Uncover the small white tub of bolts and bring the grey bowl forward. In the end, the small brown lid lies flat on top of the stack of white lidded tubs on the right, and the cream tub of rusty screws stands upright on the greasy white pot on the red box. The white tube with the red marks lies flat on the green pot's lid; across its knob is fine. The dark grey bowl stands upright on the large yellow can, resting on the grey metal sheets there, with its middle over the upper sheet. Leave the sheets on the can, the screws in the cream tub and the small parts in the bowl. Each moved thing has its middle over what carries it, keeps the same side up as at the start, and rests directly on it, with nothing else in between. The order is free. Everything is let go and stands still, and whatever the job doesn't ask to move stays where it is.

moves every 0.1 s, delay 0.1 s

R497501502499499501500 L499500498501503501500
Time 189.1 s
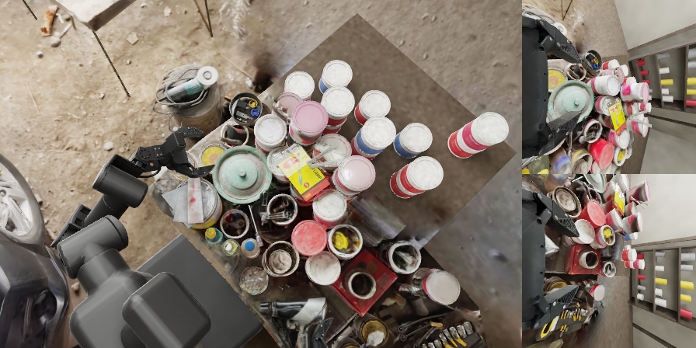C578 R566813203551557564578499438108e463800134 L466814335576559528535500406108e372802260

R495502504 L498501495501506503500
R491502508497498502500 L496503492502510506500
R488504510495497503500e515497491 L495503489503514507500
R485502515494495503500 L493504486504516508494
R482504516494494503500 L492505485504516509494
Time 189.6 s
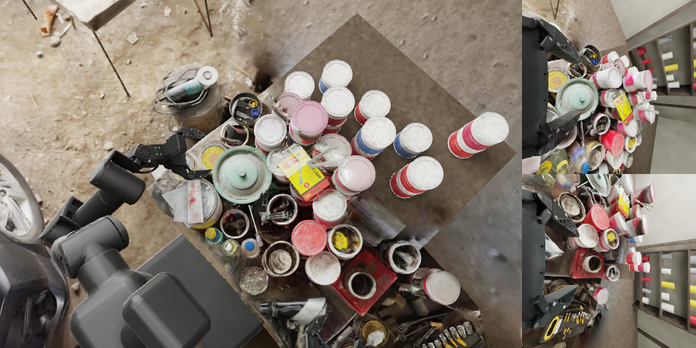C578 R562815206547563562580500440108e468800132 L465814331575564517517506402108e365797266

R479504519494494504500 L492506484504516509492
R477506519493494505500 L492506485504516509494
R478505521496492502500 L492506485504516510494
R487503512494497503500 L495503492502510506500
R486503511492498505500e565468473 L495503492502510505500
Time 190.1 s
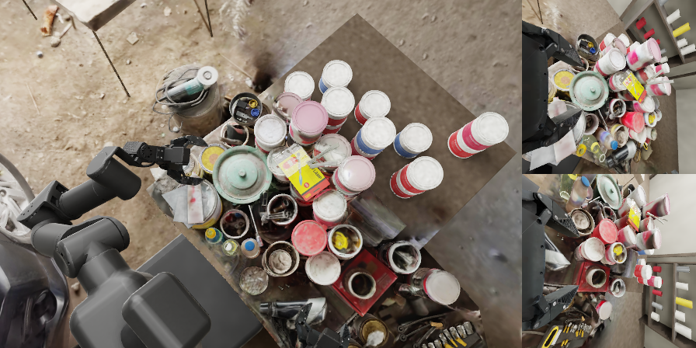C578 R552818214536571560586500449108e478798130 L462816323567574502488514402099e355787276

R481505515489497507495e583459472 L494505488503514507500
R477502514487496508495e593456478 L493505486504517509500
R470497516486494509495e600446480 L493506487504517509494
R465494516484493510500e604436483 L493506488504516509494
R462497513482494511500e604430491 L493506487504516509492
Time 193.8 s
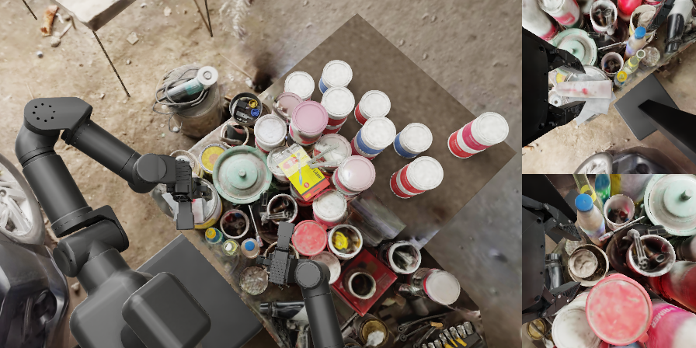C578 R517852247500600503598500481097e539769177 L449828298500600493400500493069e375728327

R500505501 L498504499
R498506501 L498505499
R498506501 L498506500
R499505501 L497506500
R499505501 L498505500
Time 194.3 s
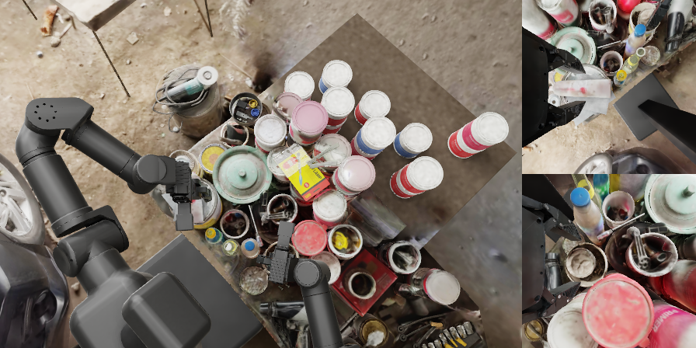C578 R518854247500600503598500481097e538770177 L448830297500600493400500494069e376729327

R499506501 L499505500
R499506501 L499505501
R499505501 L499505501500499501494
R499505501 L499505501500499500494
R498505500 L500505501500500500495
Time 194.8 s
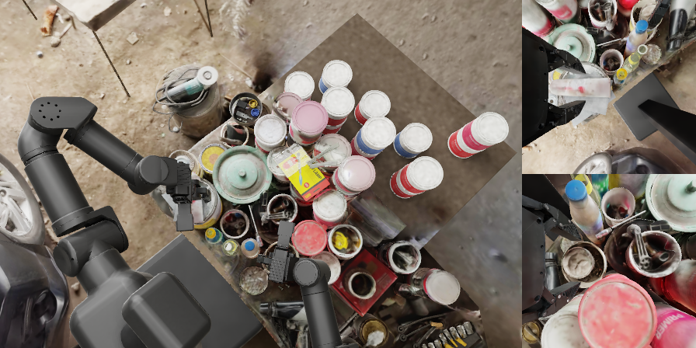C578 R518857248501600503598500481097e537771178 L448833297500600493400499493066e377728327

R499505500 L500503500
R499506500
R499505500
R498505500
R500500500
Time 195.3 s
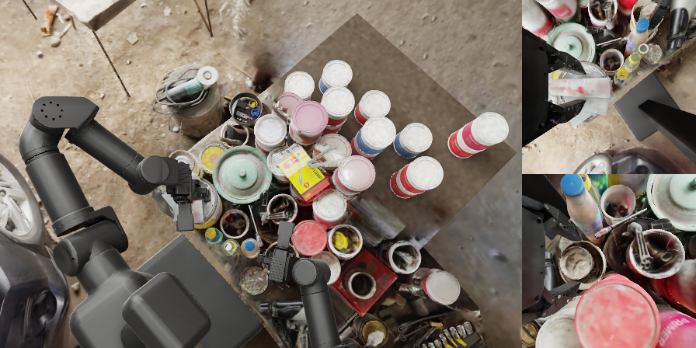C578 R518859248500600504598500481097e537772178 L448833297500600493400499493063e378728328

R500500500
hold
hold
R500498500500500500486 L500500500500500500482
R500495500500500500486 L500500500500500500482
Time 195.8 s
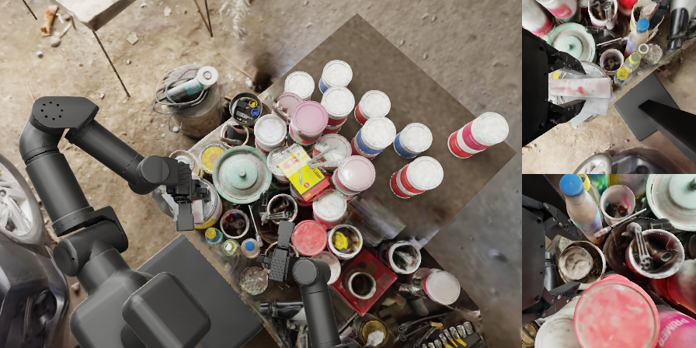C578 R518859248500600504598500481097e537772178 L448834297500600493400499493061e378728328

R499495500500500500465 L500500500500500500467
R500497499500500500471 L500500500500500500475
R500499498500500500479 L500500500500500500481
R502501497500500499485 L500500500500500500481
R502494498500500499485 L500496500500500500481
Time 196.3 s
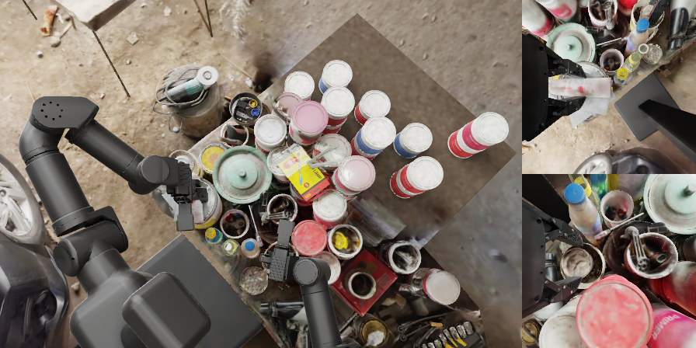C578 R517856249500600504598501481076e537770179 L448833297500600493400499493045e378728328

R502487500499500500485 L500491500
R501474503 L501484499
R502465504 L501478499
R502477503 L502485500
R503493502 L504495500
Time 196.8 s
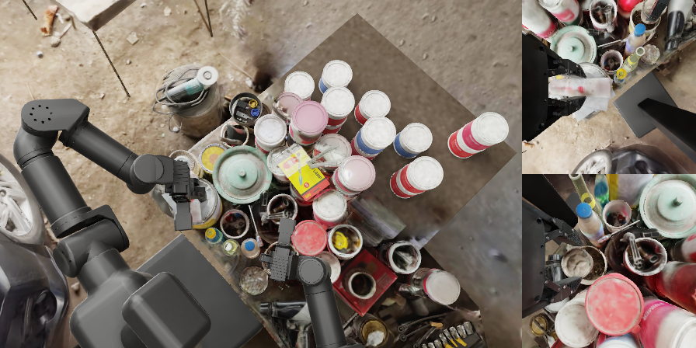C578 R518846249500600503598501481076e539766179 L447827297499600493400498493045e373730326

hold
Le498503499
Le497504499
hold
hold
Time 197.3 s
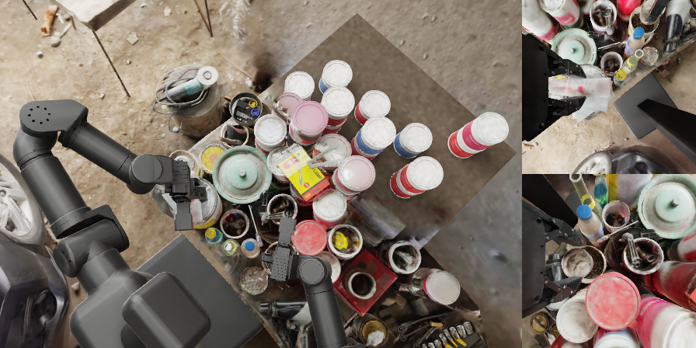C578 R518845249500600503598501482076e540765179 L448827297500600493400499493045e373731326

hold
R501496500 L505499504500497500490
R502493499500499500490 L509499507500494500490
R505488499501497499490 L518500515501489500490
R507484499501496499490e508480501 L525500518501484500490
R512479500500494500490e510474502 L529500522501483500490
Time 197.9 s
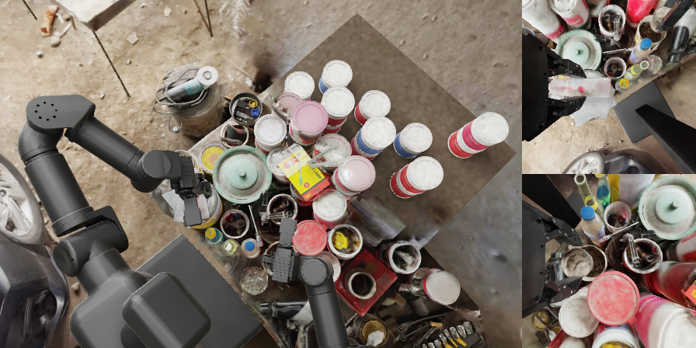C578 R519843248500600504599501484076e541763178 L453827300501600492402499480045e380726328

R518476499500493499490 L530500521500483500490
R513485500501496499490 L519500514501490500490
R515489499501496500490 L520500514501490500490
R520488497500494500490e505483500 L525502517500485500490
R519488500500496499490e505482501 L523500516501489499490
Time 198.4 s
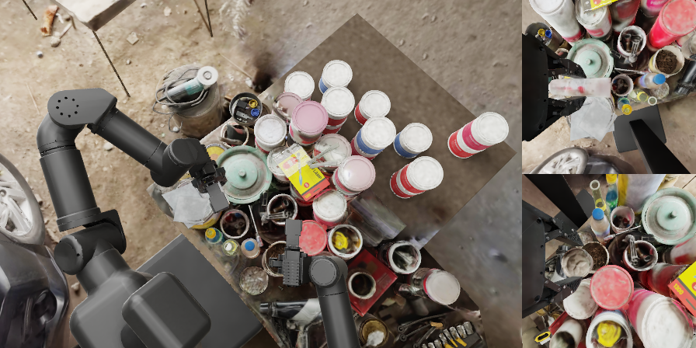C578 R525835247499600504600501495076e544755179 L465827309502600493411499455045e394723331

R523492499500495498490 L521504514500488500490
R527496496500494500490 L524508517500483500490
R530496497501494501490 L526511519501481500490
R529498497501494500490e505480494 L522513515500482500490
R531496497501493499490 L518517512500482500490
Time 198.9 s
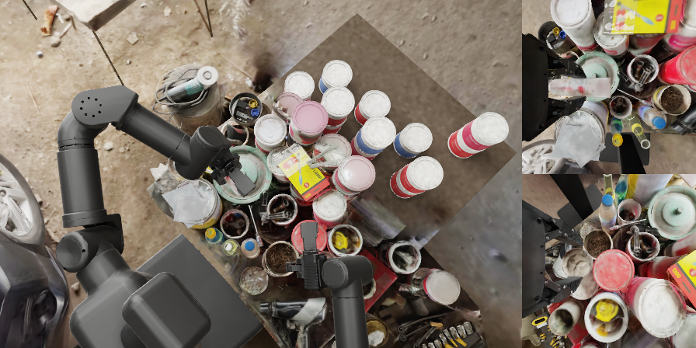C578 R539833245498600503600501505076e545751178 L477830317504600495427500432045e406726332

R532496496500493499490 L515520510500481500490
R525501496500494499490 L512524507499481500490
R520506497500494499490 L511528507500481500490
R510511497500497500490e502484497 L510531506500482501490
R504513498e501487501 L509531505499484501490
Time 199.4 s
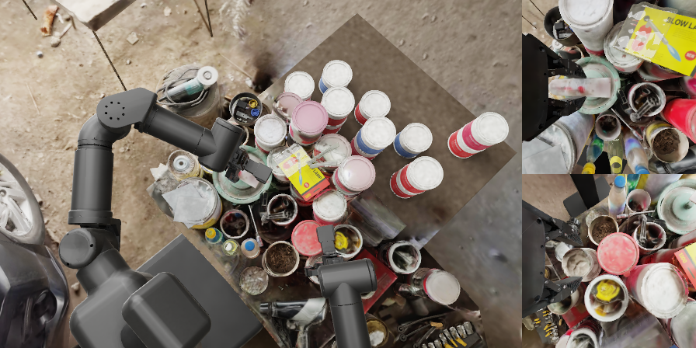C578 R551834243498600504599501515076e547743174 L485842322507600497454500411045e415736332

R504510498 L505528504499491500490
R501508499 L503525502
R499506501 L501519500
R499506501e500493504 L499514499
R499504501e500491504 L499507500
